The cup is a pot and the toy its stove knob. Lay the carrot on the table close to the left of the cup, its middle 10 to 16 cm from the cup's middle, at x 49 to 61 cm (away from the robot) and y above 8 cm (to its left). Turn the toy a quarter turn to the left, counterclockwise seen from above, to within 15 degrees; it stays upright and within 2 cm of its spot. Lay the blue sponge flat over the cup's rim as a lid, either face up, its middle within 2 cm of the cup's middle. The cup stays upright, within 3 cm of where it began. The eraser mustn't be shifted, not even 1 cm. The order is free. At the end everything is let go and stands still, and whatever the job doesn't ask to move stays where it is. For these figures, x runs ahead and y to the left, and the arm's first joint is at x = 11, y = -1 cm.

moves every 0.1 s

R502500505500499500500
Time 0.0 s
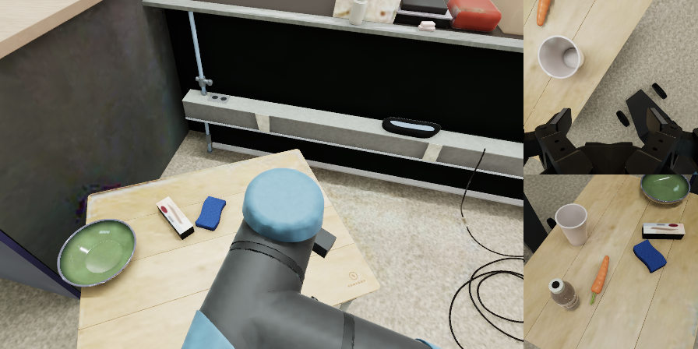C549 R507629292501600502579500439085

R507499519500495500500
R516499540499489500500
R526502566499483500500
R535508591499476500500
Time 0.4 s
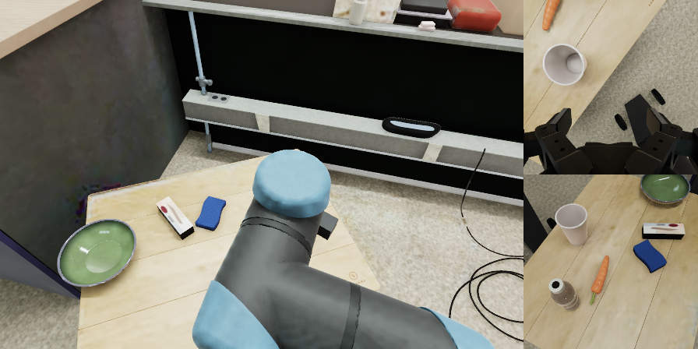C549 R509628298501600502582500443085

R544518613499471500500
R536518593499476500500
R540529603499474500500
R543541609499472501500
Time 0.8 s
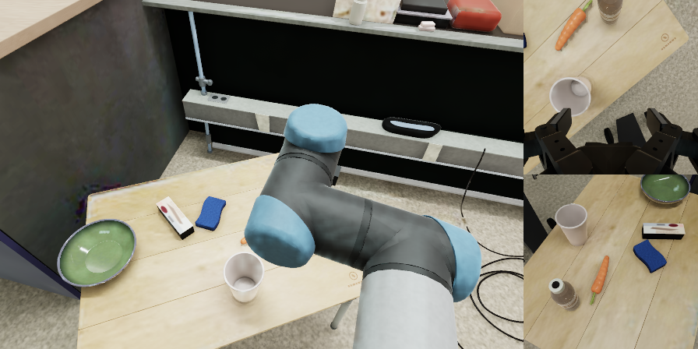C549 R520632325501600501593499464085

R535536587499477501500
R538548594499475501500
R538557594499475501500
R538564593499475500500
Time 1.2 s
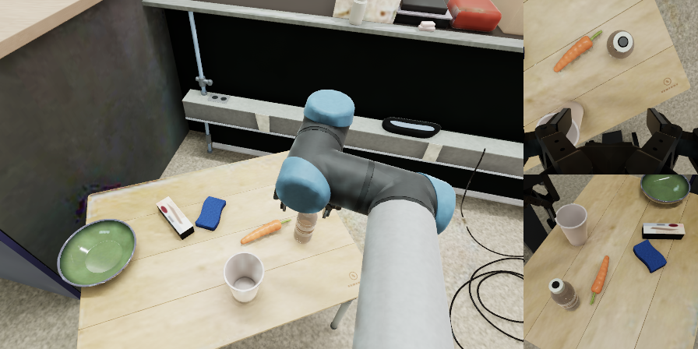C549 R529643348500600501599500485085

R534565585499477500500
R527554565499481500500
R518539543499487500500
R511524525499492500500
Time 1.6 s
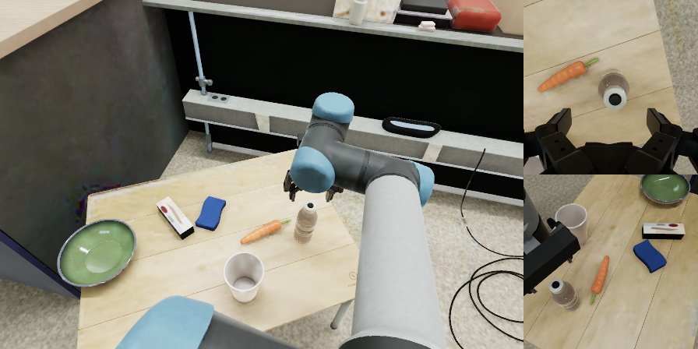C549 R535655364500600500600500500085

R506514512499496500500
R503508505
R502505502
R501503501
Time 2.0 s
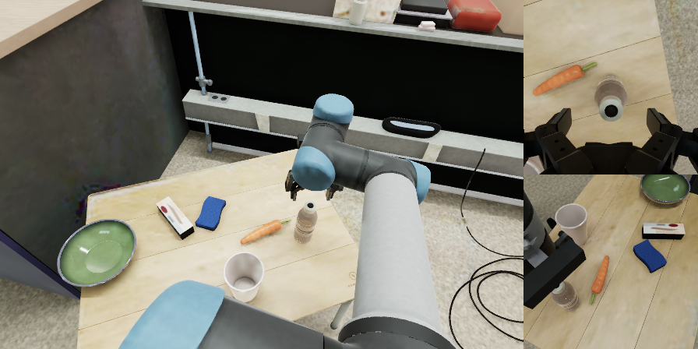C549 R536658367500600500600500504085

R501502500
hold
hold
hold
hold
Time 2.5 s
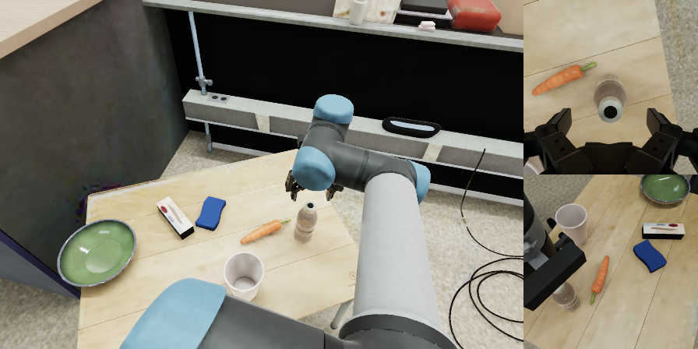C549 R537658367500600500600500504085

R500503498500500501477
R500506497500501501477
R500509497500501501477
R500511496
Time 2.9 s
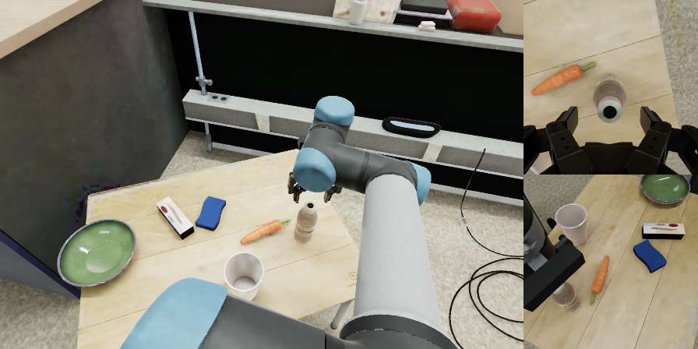C549 R537659367500600500600500504066

R500510497500500500491
R500510497
R500510498
R500510498
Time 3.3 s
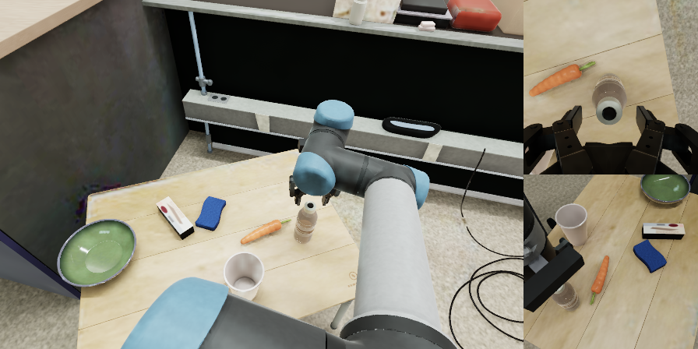C549 R537661367500600500600500504062

R500510498
R499510498
R499510498
R499509498
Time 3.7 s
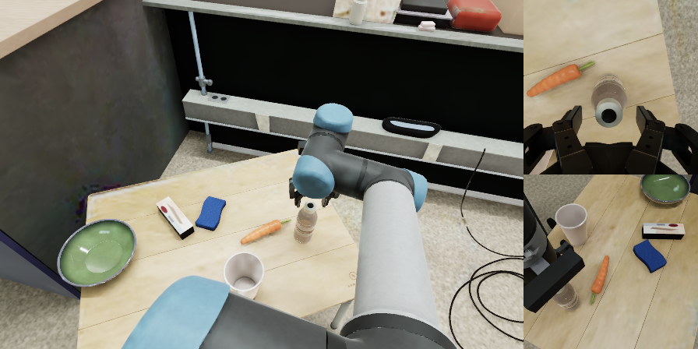C549 R537663366500600500600500504062

R499508499
R499508499
R499507499
R499507499
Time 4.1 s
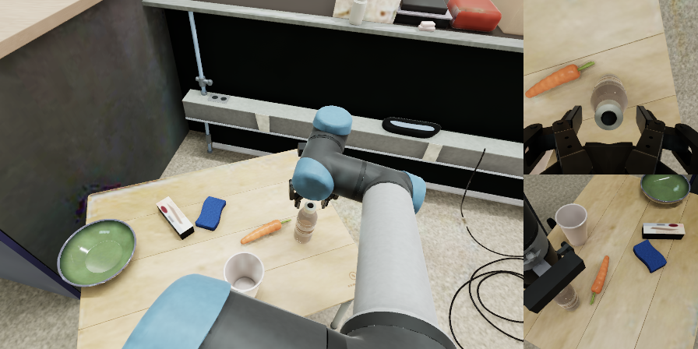C549 R537664366500600500600500504062

R499506498
R499506498
R499506498
R499506499
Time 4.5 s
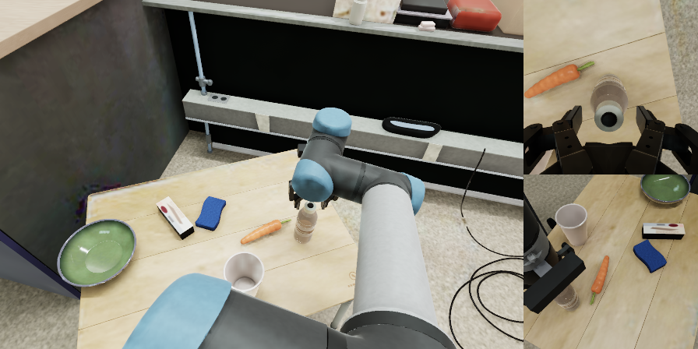C549 R537665366500600500600500504062

R500507499
R500506499
R499506499
R499506499
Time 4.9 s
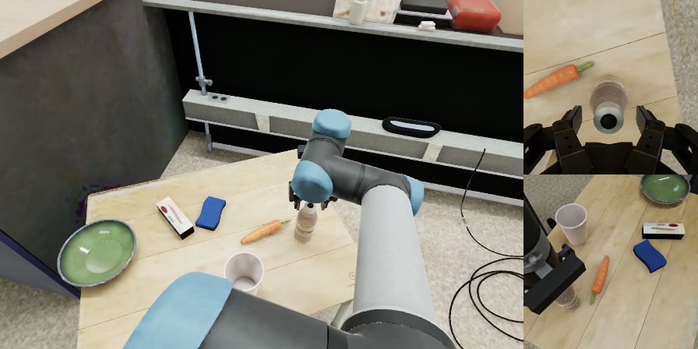C549 R537666366500600500600500504062

R499505499
R499504499500500501460
R499503498500500501460
R499503498500500501460
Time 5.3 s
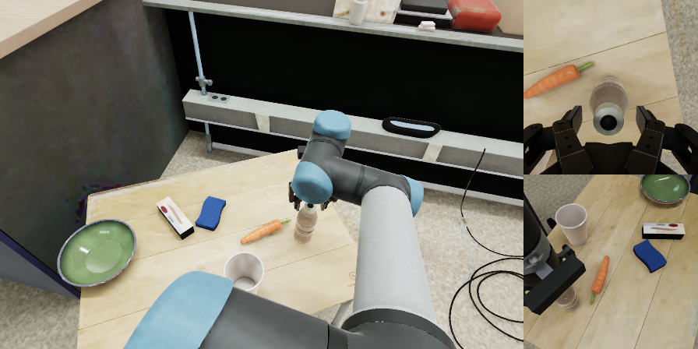C549 R537667366500600500600500504055

R499502499
R499502499500500500460
R500500500500500500467
R500500500500500500473
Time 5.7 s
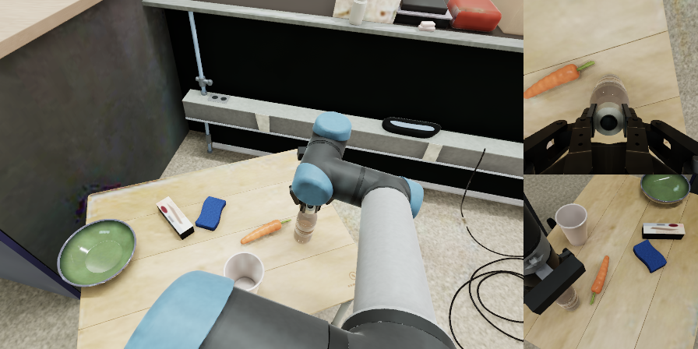C549 R537667366499600500600501504027

R500500500500500500473
R500499500500500500473
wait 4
R500499500500491500490
R500499500500482500490
R500499500500466500490
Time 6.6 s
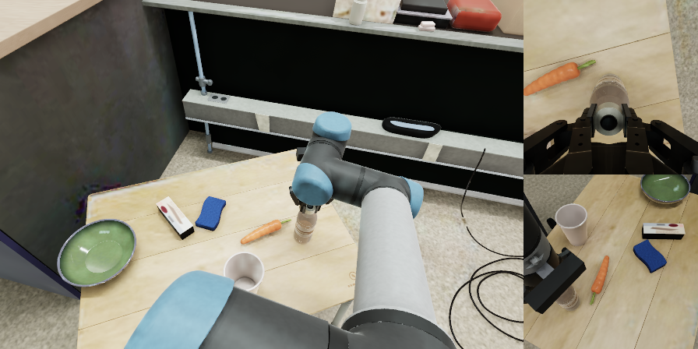C549 R537668366499600500600501510027

R500499501501452500490
R500499501501440500490
R500499501501431500490
R500499501501426500490
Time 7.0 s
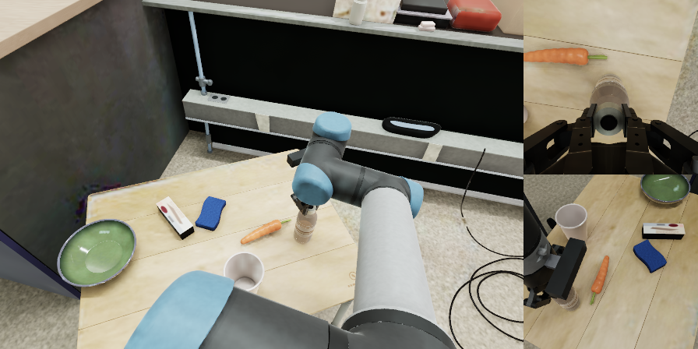C549 R537668366499600500589501546027

R500499501500423500490
R500499501500424500490
R500499501500426499490
R500500501500435500490
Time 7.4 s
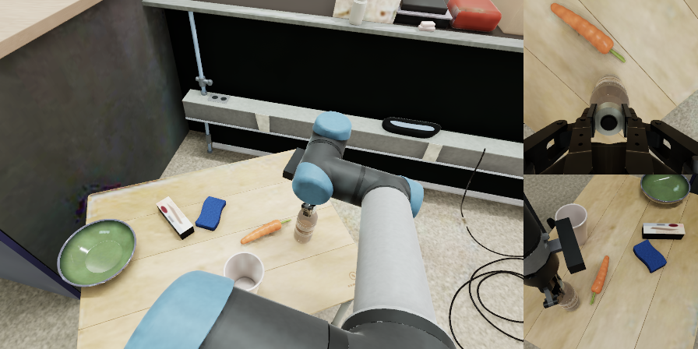C549 R537667366499600499544501590027

R500500501500444500490
R500500501500461500490
R500500501500475500490
R500500501500487500490
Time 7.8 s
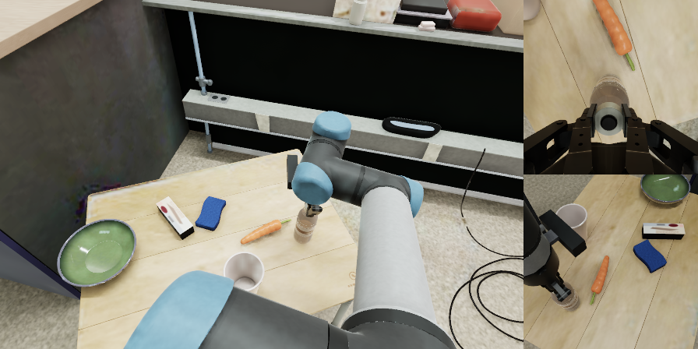C549 R537667366499600499502501600027

R500500501501494500490
hold
hold
hold
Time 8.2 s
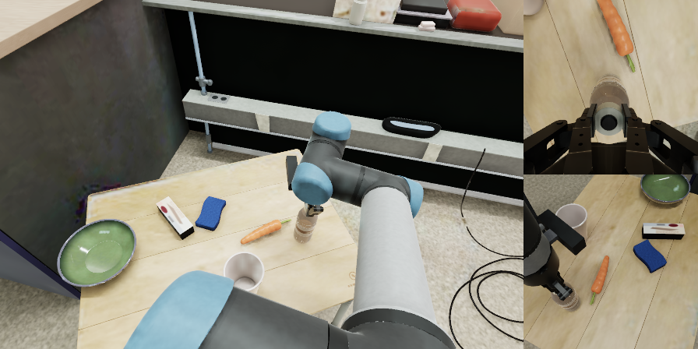C549 R537667366499600500497500600027

hold
R500500500500500500531
R500500500500500500531
R500499500500500500531
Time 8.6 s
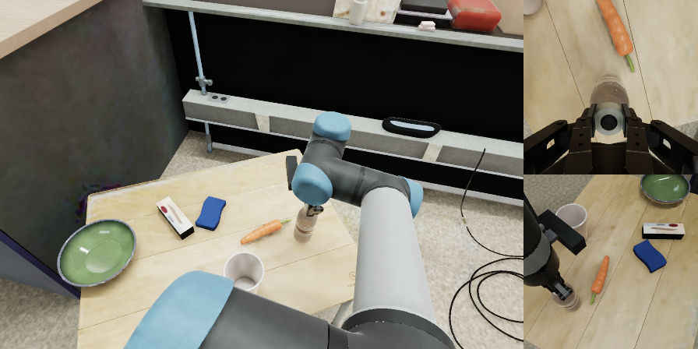C549 R537667366500600500497500600031

R500499500500500500531
R500499500500500500524
R500498500500500500508
R500486500
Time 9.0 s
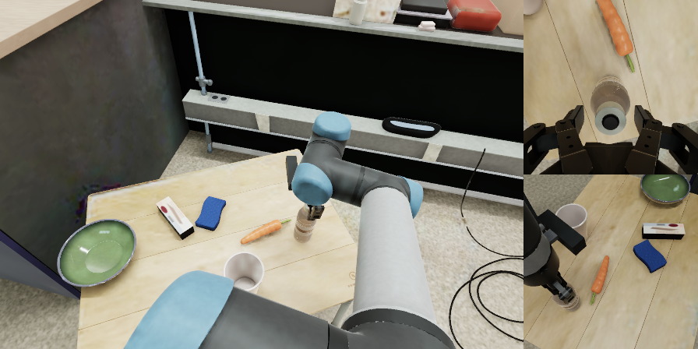C549 R537667366499600500497500600058

R500474500
R489457499500494499500
R478443498500489499500
R478451498500489499500
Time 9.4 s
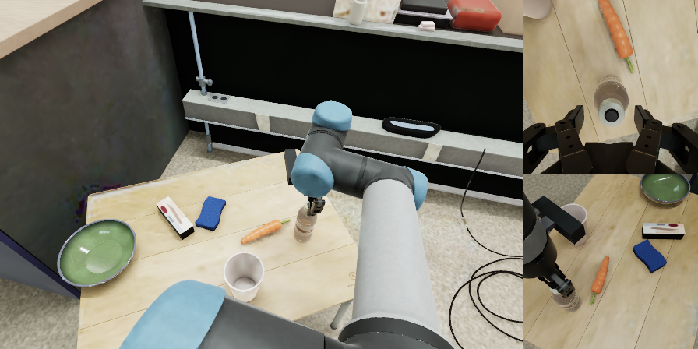C549 R535659366500600499493501600058

R482463498500491500500
R489477499500494500500
R494487500500497500500
R497493501
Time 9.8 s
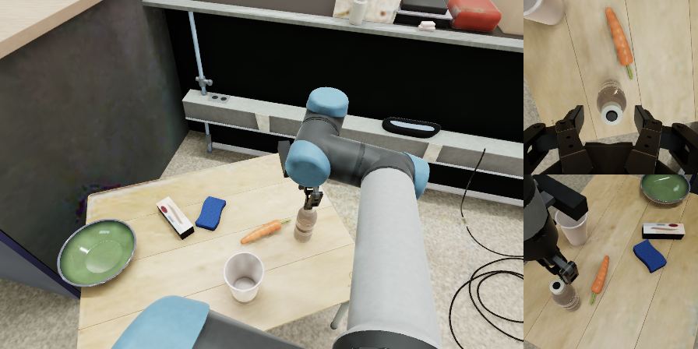C549 R532653365500600499487501599058

R498496501
R499497501
R499498501
hold
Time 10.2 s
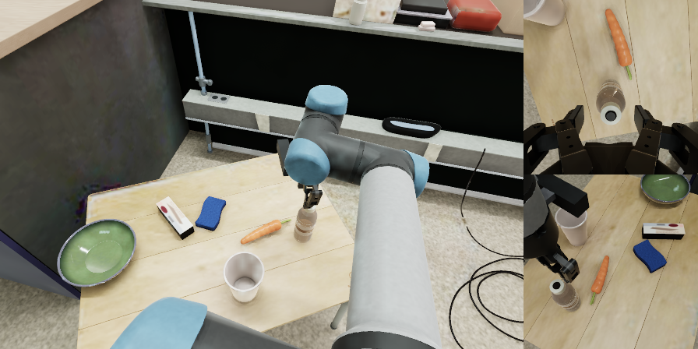C549 R531652365500600499487501599058

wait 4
R495513504500497500500
R479544511500490500500
R458583517500481500500
R438618517500473500500
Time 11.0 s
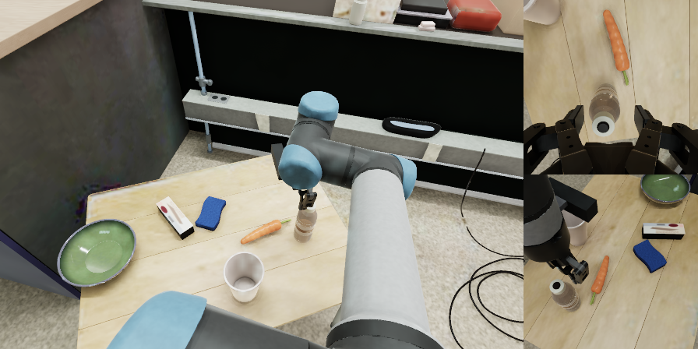C549 R527660368500600500480500598058

R446603512500477500500
R441607506500476500500
R450589500499480500500
R463566497499486500500
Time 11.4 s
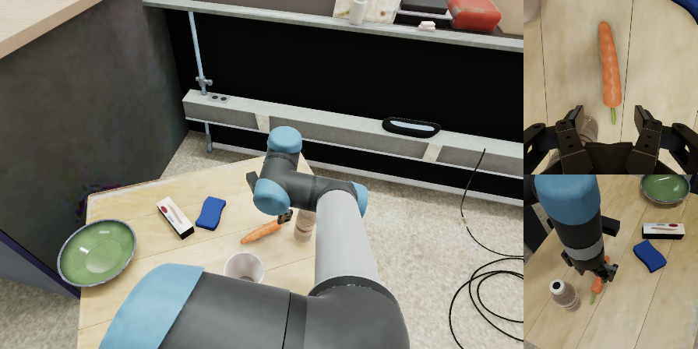C549 R513683371500600501461499592058

R476544496499491500500
R486527496499495500500
R493516496499497500500
R496510497
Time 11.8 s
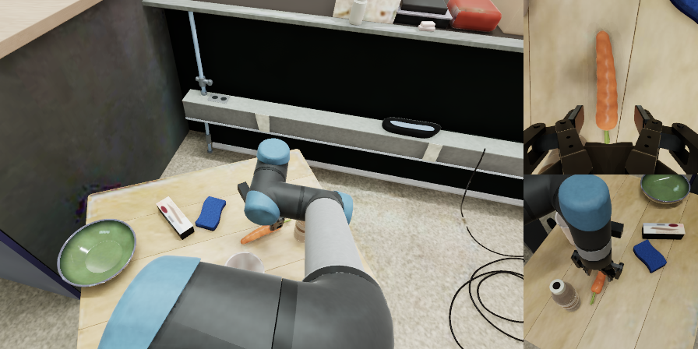C549 R509691371501600501456499590058

R498508497
R499506497
R500504498
R500502499
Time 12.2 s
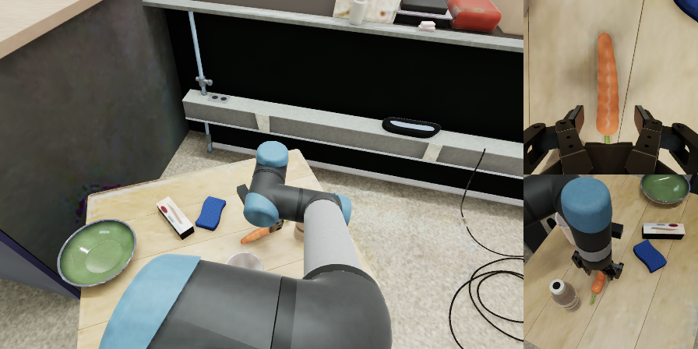C549 R508692370500600500455500589058

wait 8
R501498501
R501498501
hold
hold
R501505501
R502511501
R502517501500501501500
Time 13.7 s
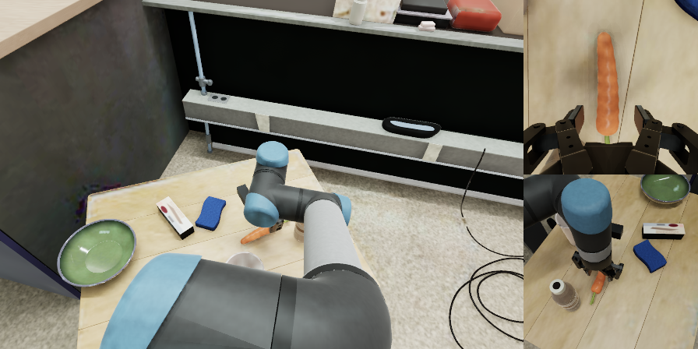C549 R509693370500600500455500589058

R502523500
R502526499
R502524498
R501521498
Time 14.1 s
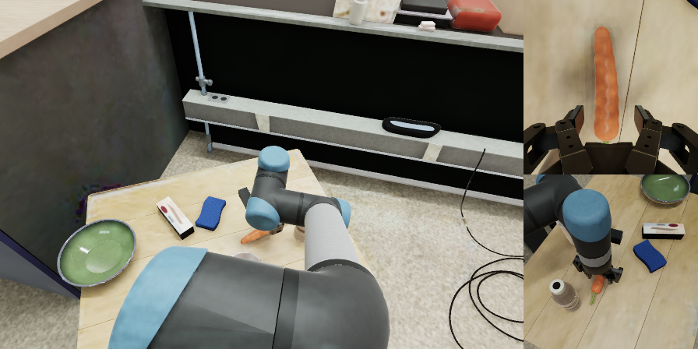C549 R509697371500600500456500590058

R500519497
R500516497
R499514497
R499511497500501500460
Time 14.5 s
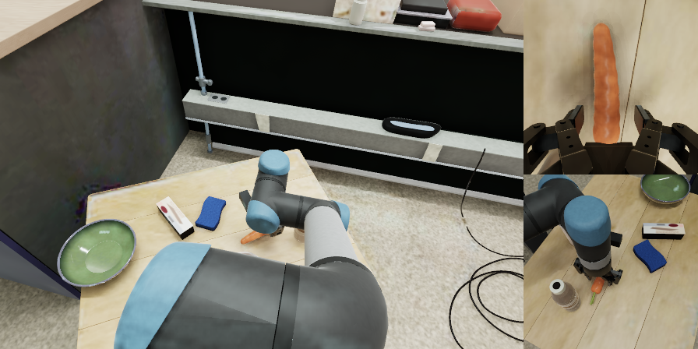C549 R510700371500600501456499590058

R499509497500501500460
R499507497499501500460
R499506497
R499506497499500500460
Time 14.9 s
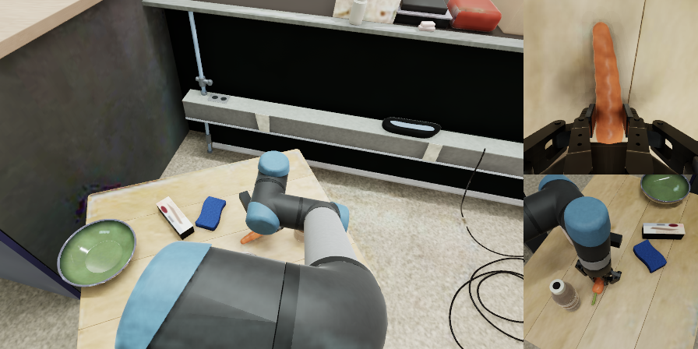C549 R510701371500600501457499590029

R499505497499500500470
R499503497499500500472
R499503497499500500472
R499503497499500500472
R499503497
R499503497
R499503497
R499503497
R499491497
R499479497
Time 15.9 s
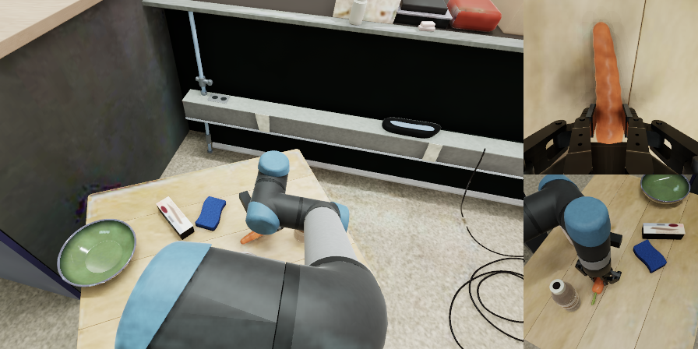C549 R510700370500600500457500590028

R486463493
R473450490
R458444486
R447442482
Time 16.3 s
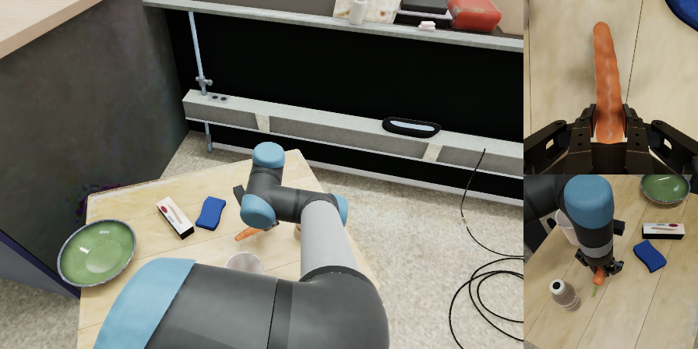C549 R504691368500600500457500590028

R439443480
R435445478
R432447477
R430448477
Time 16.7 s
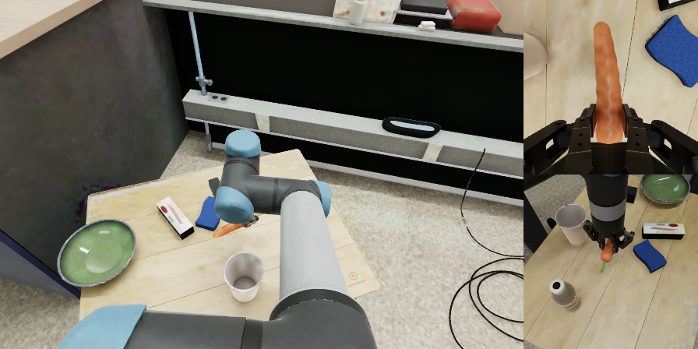C549 R489678363500600499457500590028

R434452478
R438455479
R454466484
R469477490
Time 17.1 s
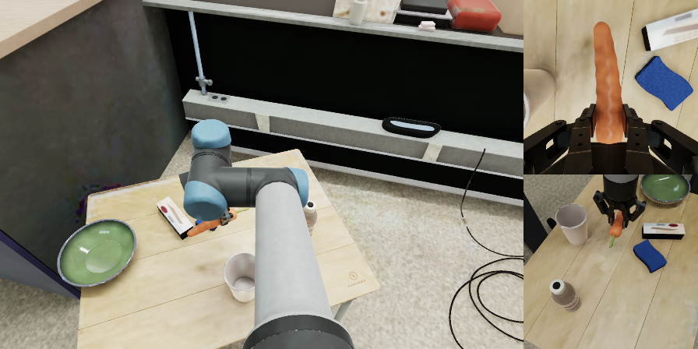C549 R475668358500600499457500590028

R482486494
R491491497
R495494499
R497496500
